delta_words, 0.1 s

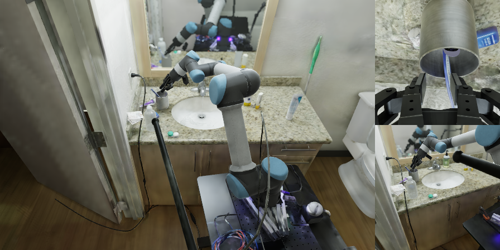R -153 872 1262, -68 73 -9, 15 2 -99, 30. Camera 1015, 0 69 73, 100 -1 0

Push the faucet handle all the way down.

R right 6 up 9 away 1 tipaway 0 open 1
